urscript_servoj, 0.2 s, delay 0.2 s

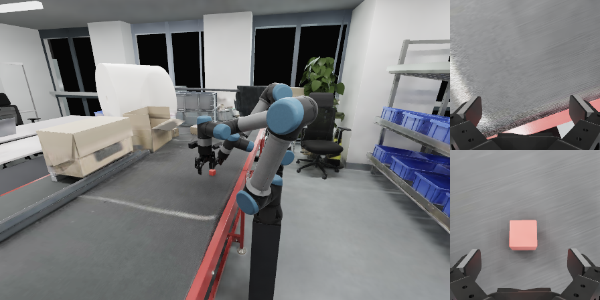R joints -155 -82 139 -169 -111 41, 393 -66 78, 47 -17 -87, -34 -94 0, 85. L joints -209 -109 128 -109 -90 -9, 357 251 191, 0 -1 -100, -35 -94 1, 85. Camera -24 1265 701, 24 -91 -34, -97 -26 0
servoj([-2.7081, -1.4230, 2.4190, -2.9522, -1.9297, 0.7135]) # right
rq_move(0) # right
servoj([-3.6487, -1.8972, 2.2323, -1.9093, -1.5772, -0.1576]) # left
rq_move(0) # left

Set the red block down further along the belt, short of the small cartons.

servoj([-2.7021, -1.4147, 2.4183, -2.9607, -1.9358, 0.7167]) # right
rq_move(5) # right
servoj([-3.6444, -1.8994, 2.2335, -1.9084, -1.5773, -0.1538]) # left
